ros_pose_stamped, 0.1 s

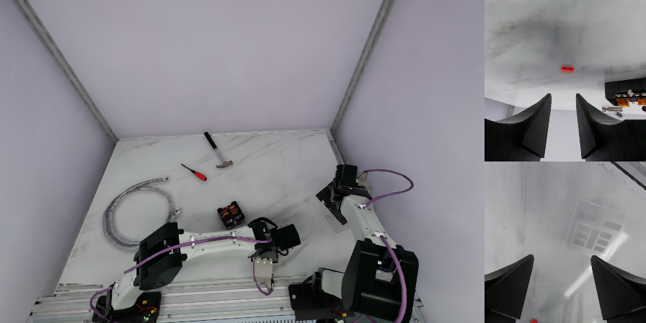R 269 -403 84, 38 -35 -86, -83 -53 -15, 79. L 190 -146 54, 30 -11 -95, 12 99 -8, 35. Camera -91 -61 842, 62 -2 -78, -5 -100 -1
right_pose: {position: {x: 0.2687, y: -0.4027, z: 0.0840}, orientation: {x: 0.835, y: -0.481, z: 0.260, w: 0.060}}
right_gripper: {position: 0.0794}
left_pose: {position: {x: 0.1901, y: -0.1460, z: 0.0543}, orientation: {x: 0.052, y: 0.985, z: -0.048, w: 0.157}}
left_gripper: {position: 0.0345}

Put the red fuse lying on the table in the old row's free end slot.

right_pose: {position: {x: 0.2623, y: -0.4401, z: 0.0711}, orientation: {x: 0.804, y: -0.563, z: 0.171, w: 0.081}}
right_gripper: {position: 0.0802}
left_pose: {position: {x: 0.1917, y: -0.1512, z: 0.0402}, orientation: {x: 0.075, y: 0.987, z: -0.041, w: 0.138}}
